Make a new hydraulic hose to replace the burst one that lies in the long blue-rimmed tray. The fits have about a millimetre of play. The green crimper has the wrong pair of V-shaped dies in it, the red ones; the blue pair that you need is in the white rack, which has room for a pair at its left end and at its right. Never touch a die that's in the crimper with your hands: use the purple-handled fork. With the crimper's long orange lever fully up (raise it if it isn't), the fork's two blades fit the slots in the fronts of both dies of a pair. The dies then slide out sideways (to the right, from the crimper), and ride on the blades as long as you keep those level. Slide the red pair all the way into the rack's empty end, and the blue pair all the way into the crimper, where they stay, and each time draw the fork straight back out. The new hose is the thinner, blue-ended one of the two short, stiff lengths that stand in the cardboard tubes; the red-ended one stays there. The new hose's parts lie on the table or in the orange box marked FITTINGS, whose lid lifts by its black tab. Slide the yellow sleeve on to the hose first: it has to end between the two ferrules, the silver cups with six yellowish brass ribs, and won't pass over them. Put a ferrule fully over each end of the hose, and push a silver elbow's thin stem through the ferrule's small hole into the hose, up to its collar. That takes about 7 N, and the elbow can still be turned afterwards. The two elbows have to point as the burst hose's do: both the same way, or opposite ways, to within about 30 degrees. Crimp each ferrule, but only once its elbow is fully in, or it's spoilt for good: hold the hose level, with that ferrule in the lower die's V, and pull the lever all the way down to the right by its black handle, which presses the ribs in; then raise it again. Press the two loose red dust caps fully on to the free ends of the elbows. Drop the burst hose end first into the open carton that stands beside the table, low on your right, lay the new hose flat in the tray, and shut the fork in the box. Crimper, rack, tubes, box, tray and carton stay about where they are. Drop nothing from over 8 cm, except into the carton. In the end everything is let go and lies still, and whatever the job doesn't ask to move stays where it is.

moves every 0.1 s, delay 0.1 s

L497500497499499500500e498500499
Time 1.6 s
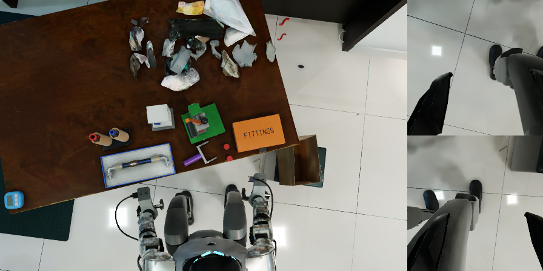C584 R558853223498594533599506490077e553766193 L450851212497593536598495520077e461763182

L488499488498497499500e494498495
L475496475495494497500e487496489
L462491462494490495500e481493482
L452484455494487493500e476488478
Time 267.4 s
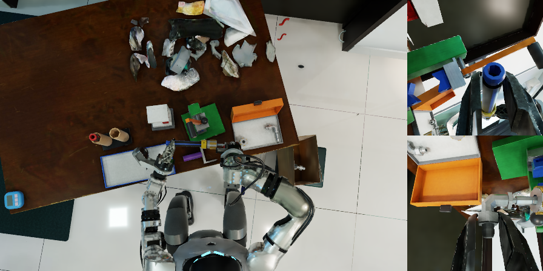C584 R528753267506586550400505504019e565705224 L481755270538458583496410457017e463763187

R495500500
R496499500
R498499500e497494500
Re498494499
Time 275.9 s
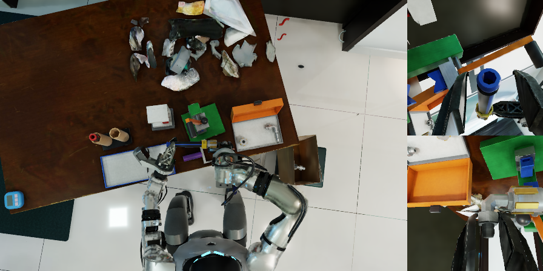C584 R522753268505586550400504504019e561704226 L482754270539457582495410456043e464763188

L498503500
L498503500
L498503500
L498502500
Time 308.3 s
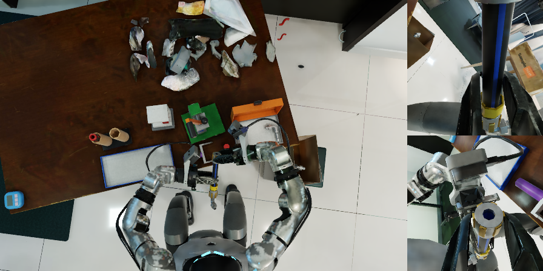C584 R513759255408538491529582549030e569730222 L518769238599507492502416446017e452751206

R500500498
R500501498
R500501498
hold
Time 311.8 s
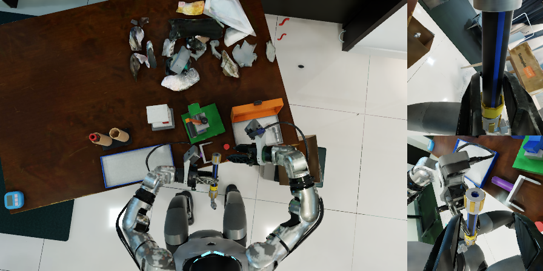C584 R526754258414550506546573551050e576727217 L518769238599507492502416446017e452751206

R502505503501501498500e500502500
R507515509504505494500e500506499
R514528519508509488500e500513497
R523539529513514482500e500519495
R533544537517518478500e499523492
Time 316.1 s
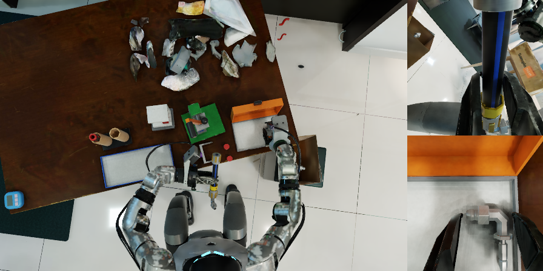C584 R568796285488574566599501517050e569747213 L518769238599507492502416446017e452751206

R497503503
R498504503
R498504502
R499503501
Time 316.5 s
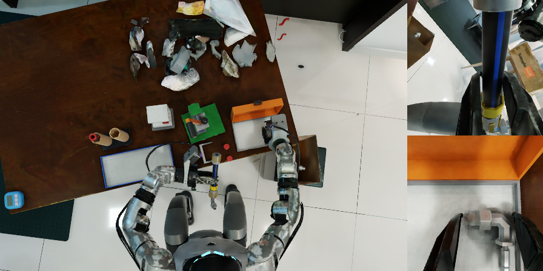C584 R567797286488574566599501517050e568747214 L518769238599507492502416446017e452751206

R499502500
R499502500
R499502500
R499502500
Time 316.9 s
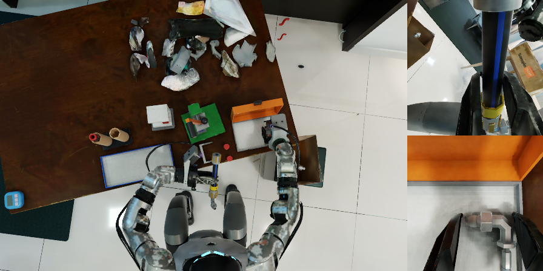C584 R567797287487574566598502517050e568747215 L518769238599507492502416446017e452751206

R499502499
R499502499
R499502500
R499502499
R499502499
R499502499
R499502499
R499502499
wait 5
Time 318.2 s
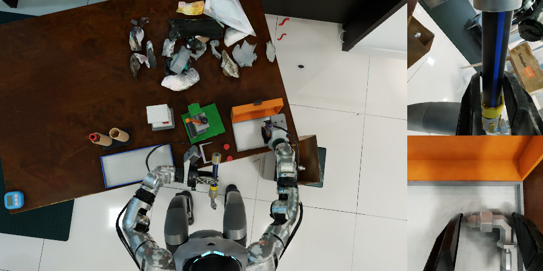C584 R567797287487574566598501518050e568747215 L518769238599507492502416446017e452751206

hold
R500500500500500500460
R500500500500500500460
R499499501500500501460
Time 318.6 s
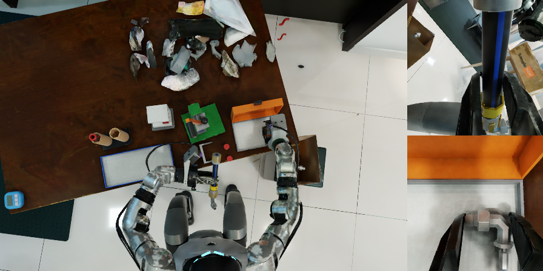C584 R567798286488574566598501517044e568747215 L518769238599507492502416446017e452751206

R499499501500500501460
R499499501500500500460
hold
hold
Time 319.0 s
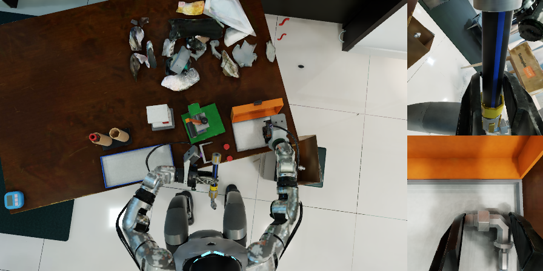C584 R567798286488575566599501517044e568746215 L518769238599507492502416446017e452751206

R498499501
R498499501
R498499501
R498499501
hold
R497498500501499503490e501500499
R492492498501497510490e505499497
R487482496503494518490e510498493
R482469494505491525490e514496490
R478457493507488529490e516495488
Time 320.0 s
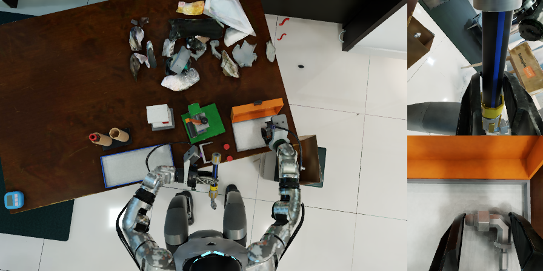C584 R564794285473571565596515523044e570746213 L518769238599507492502416446017e452751206

R475448491509486531490e516493488
R477445489509486529490e515493489
R482450488509487524490e512494490
R488463492507491516490e508496493
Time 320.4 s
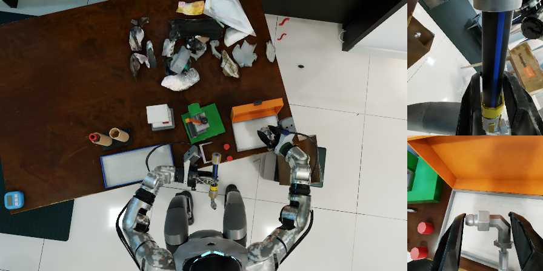C584 R557779281445554564583540539044e575744210 L518769238599507492502416446017e452751206

R495479496504496509490e504498496
R499489499502499504490
R502494500
R502495500
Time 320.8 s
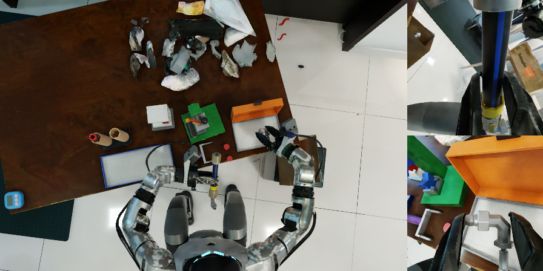C584 R554773280436546562577546545044e576743209 L518769238599507492502416446017e452751206

R503496501
R503496501
R503496501
R503496501
R503496501
R503496501
R503496501
R504496501
R503496501
R502498500
R502498500
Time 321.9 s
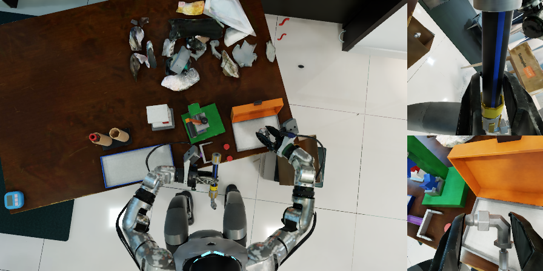C584 R554772280436545563576546545044e576744208 L518769238599507492502416446017e452751206

R502498500
R501498501
R501498501
R501499501
R501499501
R501499501
R501499500
hold
R494498499500499505490e499503500
R476495494500496517490e493509500
R455490488499491533490e486518500
R442481481498488548490e479525499
R444469478499488557490e474527498
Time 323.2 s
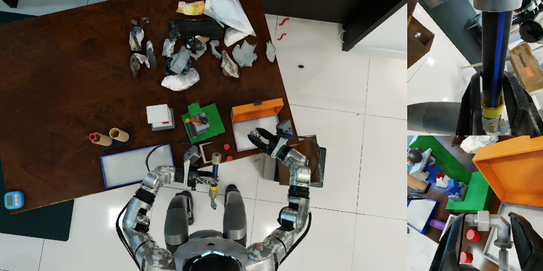C584 R540770276419521555552569551044e571749208 L518769238599507492502416446017e452751206

R456461477500490560490e472527495
R472459479502493557490e473523494
R487464483502496548490e477518494
R497476488502498532490e485511495
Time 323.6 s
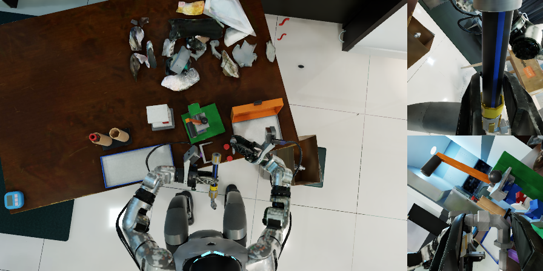C584 R526757269420462547492584554044e563757207 L518769238599507492502416446017e452751206

R500488494501499516490e493505497
R500496497500499506490
R499500498
R498500498
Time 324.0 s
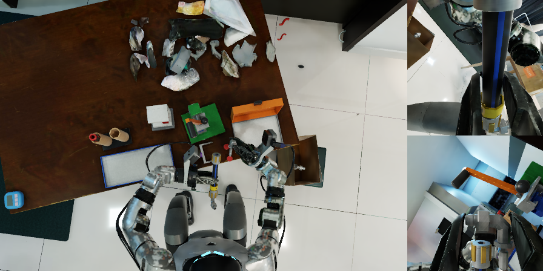C584 R527753268426451547481581555044e560759206 L518769238599507492502416446017e452751206

R497501498
R497500498
R497500498
R497501498
R497501498
R497501498
R497501498
R497501498
R497501498
R498500499
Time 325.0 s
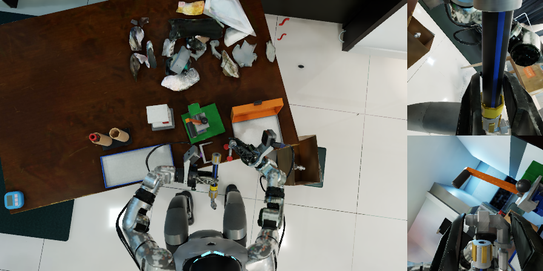C584 R527753267426451546480582554044e560759206 L518769238599507492502416446017e452751206

hold
hold
R496496502
R493491504
R491487506
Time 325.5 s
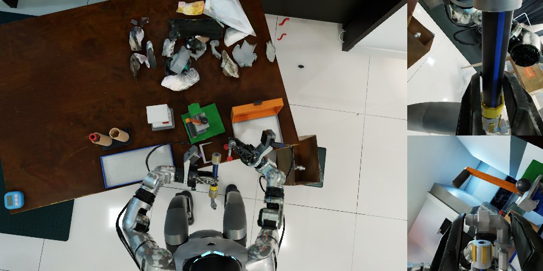C584 R525753268426452546480582553044e559759207 L518769238599507492502416446017e452751206

R491485507502501500490
R490485508
R492486507
R491487504
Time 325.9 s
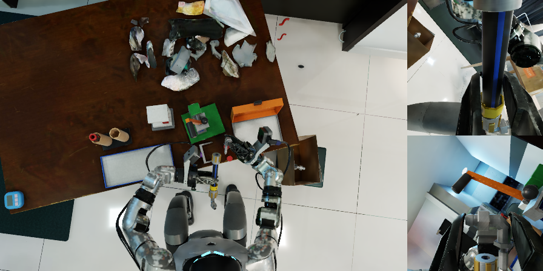C584 R522749270426451547480582554044e558759207 L518769238599507492502416446017e452751206

R489488502
R486487500
R487488500
R487488499
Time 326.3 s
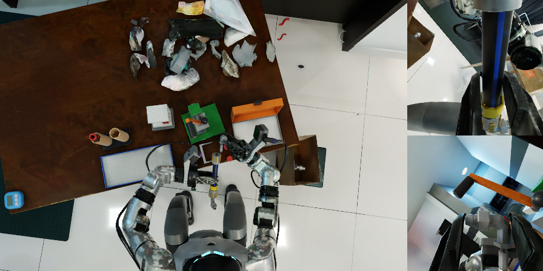C584 R518745271426451546480582554044e556760207 L518769238599507492502416446017e452751206

R491491500
R495495499
R499498500
R499498499
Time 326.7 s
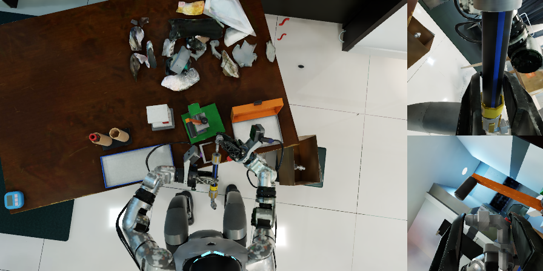C584 R516743271426451546480581555044e554760207 L518769238599507492502416446017e452751206

hold
R500498500
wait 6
R500500498
R500501497
R500502495
R500503495
R499503494
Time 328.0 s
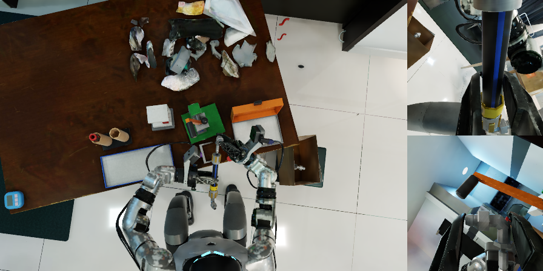C584 R516744270426451546480581555044e554761206 L518769238599507492502416446017e452751206

R499502496
R499502496
R499503497
R499504496
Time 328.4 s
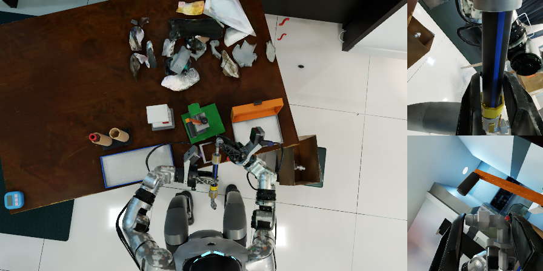C584 R516744268426451546480581555044e554761205 L518769238599507492502416446017e452751206

R499504496
R499503495
R498503496
R498503497
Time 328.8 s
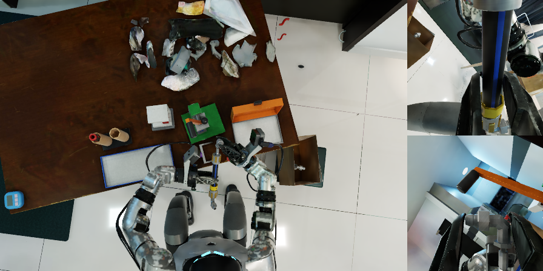C584 R516745268426451546480581555044e554762204 L518769238599507492502416446017e452751206

R498503497
R499504496
R499504495
R498504495
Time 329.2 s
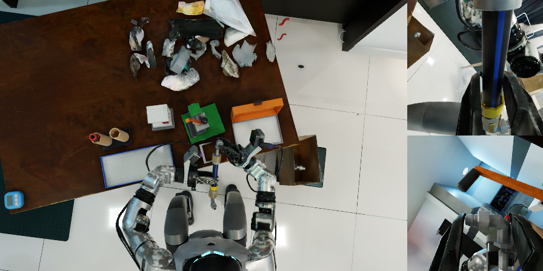C584 R516745267427451547480581555044e554762203 L518769238599507491501416446017e452751206

R498504495
R498505495
R498505495
R499504496
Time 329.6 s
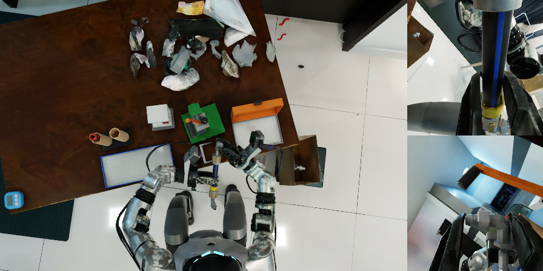C584 R516746266427450546480581555044e554763202 L518769238599507491501416446017e452751206

R499503498
R499503498
R499503498
R499503498
R499502498
R499502498
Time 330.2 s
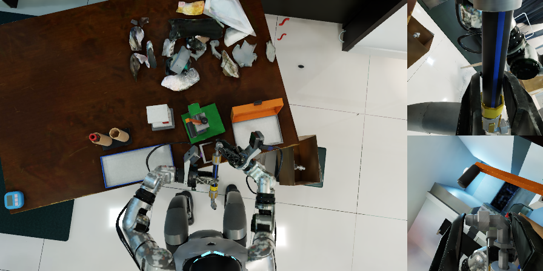C584 R516746265427450546480581555044e554763202 L518769238599507492501416446017e452751206

R499502499
hold
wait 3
R499504497
R499507496498500500490
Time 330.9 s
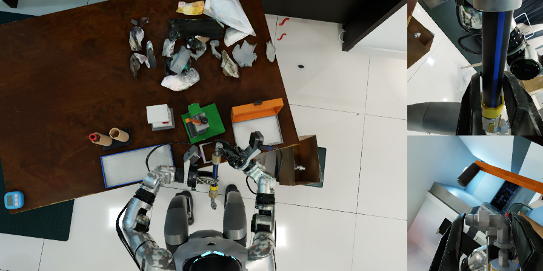C584 R515746265426450546480581555044e554763201 L518769238599507492502416446017e452751206

R499506497
R499505497
R499506496499500499490
R499507496
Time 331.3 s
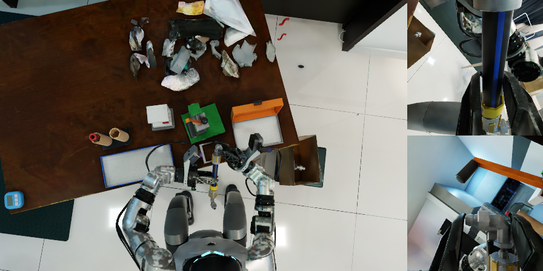C584 R515748264427450547480581554044e554764200 L518769238599508492502415447017e452751206

R498507496498499499490
R498508495497499499490
R498509495497499499490
R497509495497498499490 L500498501
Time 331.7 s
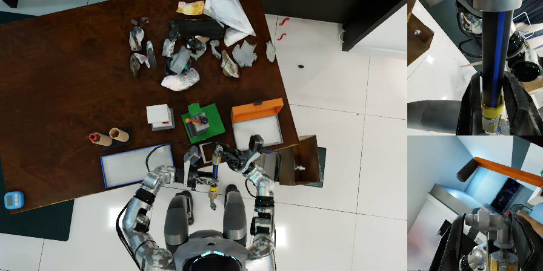C584 R516748263427450547480581555044e554764199 L518769237599508491502415447017e452751206

R497510495497498499490 L500498502
R498510495496499499490 L500498502
R498510495496499499490 L500499502
R498510496496499498490 L500499502
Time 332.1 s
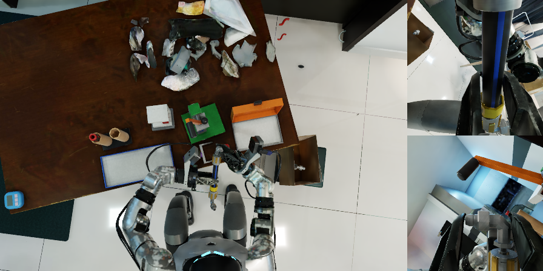C584 R515750262427450547479582553044e554764198 L518769238599508492502416446017e452751206

R498508497497499498490
R498509497497499499490
R498510496497499499490
R498510496497499499490
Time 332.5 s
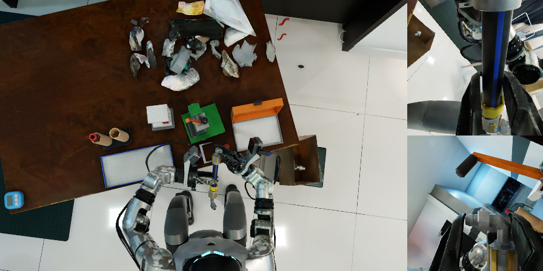C584 R515750261428450548478582554044e554765197 L518769238599508491502415447017e452751206

R498511496496499498490
R498512496496499498490
R498512496496499498490
R498512496496499498490 L499498502
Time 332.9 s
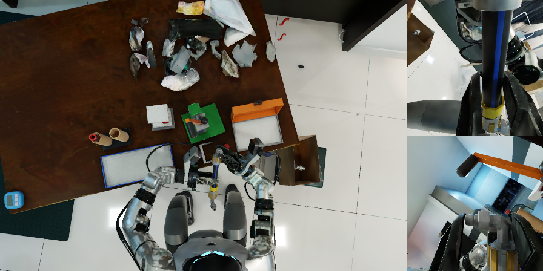C584 R516750261428449548478582554044e554765197 L518770237599508491502415447017e452751206

R498512496496498498490 L500498502
R497512496496498498490 L500498502
R497512496496498498490 L500498502
R497512497495498497490 L500498502
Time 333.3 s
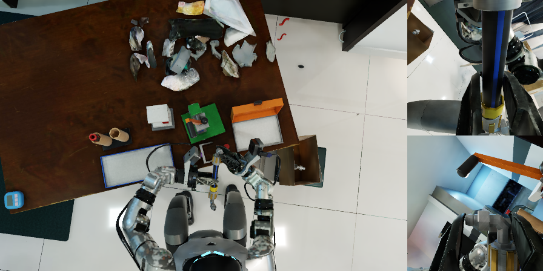C584 R516750261429449548478581554044e554765197 L518770237599508491502415447017e452751206

R497512497495498497490 L500498502
R497511497495498498490 L500498502
R497511496496498498490 L500498502
R498511496496498498490 L500498502
R497511497496498498490 L500498502
R497511497495498498490 L500498502
R497511497495498498490 L500498502
R497511497495498498490 L500498502
R497511496496498498490 L500498502
R498505499497499498490e501500499 L500498502
R499495503501499497490e502499503 L500498502
R500490504503500497490e502498505 L500498501
R500495502e501499503
L500503497
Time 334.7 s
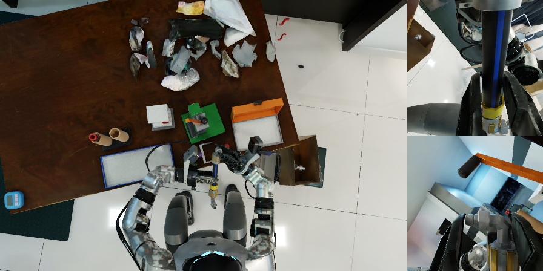C584 R515748262427450546480580556044e554764198 L518768239600506493501416445017e452751206

R500502500 L500504497498501502490
R500503500 L500504497498501502490
R500503499 L500504496498501502490
R499503499 L499505496497501502490
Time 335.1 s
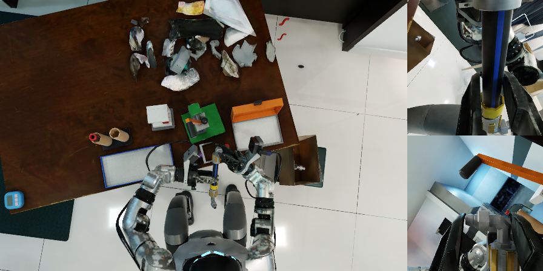C584 R515747262427450546480580557044e554764198 L518768239600506492501417445017e452751206

R499503499 L499505496497501502490
R499504500 L500505496497501502490
R499504500 L500505496497501502490
R500504499 L500505496497501502490
R500504499 L500505496498501502490
R499504499 L500505496498501502490
R499504500 L500505496
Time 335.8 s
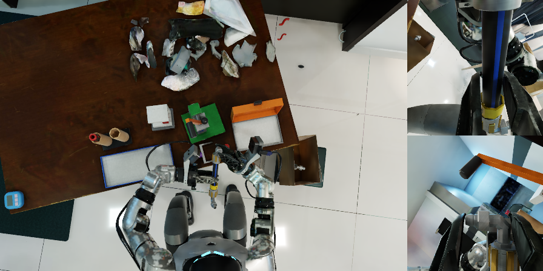C584 R515747262427450546481580557044e554764198 L518768239600506492501417445017e452750206

R499504500 L499505496
R499504499498499499514 L500505496
R499504499498499499514 L500504496
R500504500498499500511 L500505496
R500503501 L500506494497502502490
R500502501 L501506494497502502490
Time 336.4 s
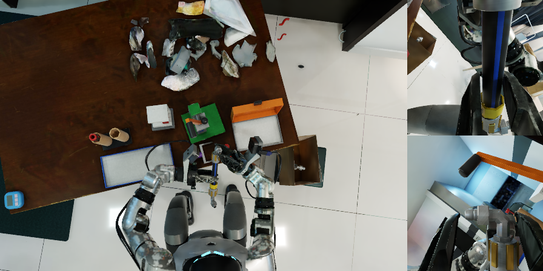C584 R515748262427450546480581555056e554764198 L518768239600506493502417444017e452750206

L501506494497502502490
L500506493497502502490
L501506493497502502490
L501506493497502501490
L501506493497502501490
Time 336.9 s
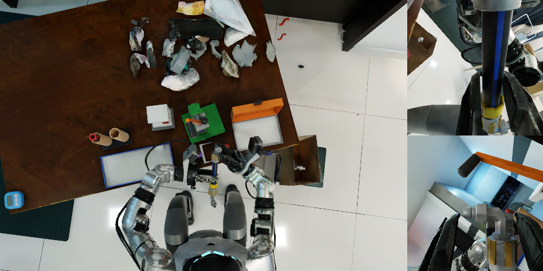C584 R515748262426451546480581555056e554764198 L518767240600507493502417444017e452750206

L501506493497502501490
L501507493496502502490
L501507493496502502490
L501506494497502502490
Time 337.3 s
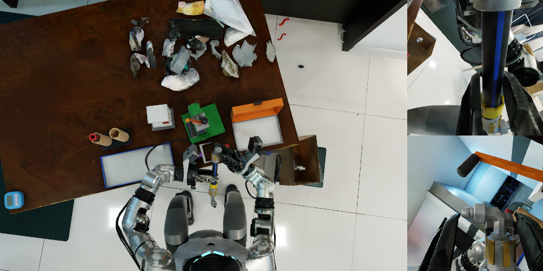C584 R515748262426451546480581555056e554764198 L518767239600506493501417444017e452750206

L501506494498501502490
L501505495
L501505495
L500505495497501501490
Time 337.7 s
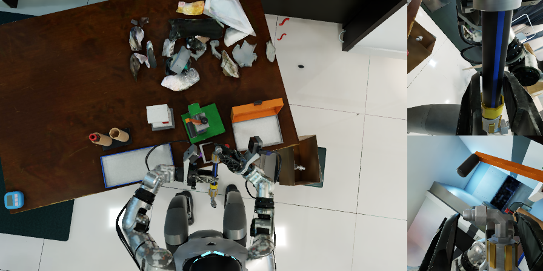C584 R515748262426451546480581555056e554764198 L518768239600507493502417444017e452750206

L500504495
R503501500501502497500e503500498 L500505495
R509502501503506489500e510499495 L500505495
R516501502506511478500e519497490 L500505495
R522499503509515469500e526494486 L500504495
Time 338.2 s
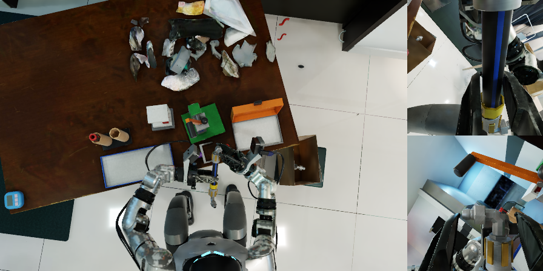C584 R517750262424457549490582557056e557764197 L518768239600507493502417445017e452750206

R526494502512518464500e531491484 L500504495
R526490500514519462500e532487482 L501504496
R522485497516517463500e530485483 L501504496
R517482495516515468500e526484485 L500504496
